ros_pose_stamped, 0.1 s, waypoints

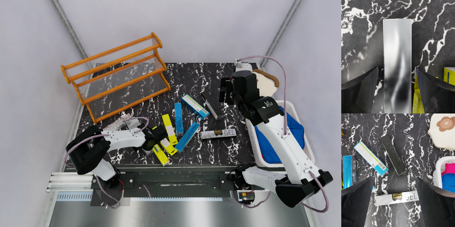R 302 -219 304, 84 0 -54, -1 -100 -1, 68. L 208 197 22, 55 47 -69, 64 -77 -1, 61. Camera -170 9 941, 51 2 -86, 1 -100 -2
right_pose: {position: {x: 0.3017, y: -0.2192, z: 0.3036}, orientation: {x: -0.877, y: 0.006, z: -0.481, w: 0.002}}
right_gripper: {position: 0.0681}
left_pose: {position: {x: 0.2076, y: 0.1969, z: 0.0225}, orientation: {x: -0.865, y: -0.314, z: -0.366, w: 0.137}}
left_gripper: {position: 0.0608}

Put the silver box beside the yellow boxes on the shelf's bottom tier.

right_pose: {position: {x: 0.3014, y: -0.2196, z: 0.3033}, orientation: {x: -0.877, y: 0.009, z: -0.480, w: -0.004}}
right_gripper: {position: 0.0677}
left_pose: {position: {x: 0.2089, y: 0.1972, z: 0.0263}, orientation: {x: -0.864, y: -0.312, z: -0.369, w: 0.143}}
left_gripper: {position: 0.0367}
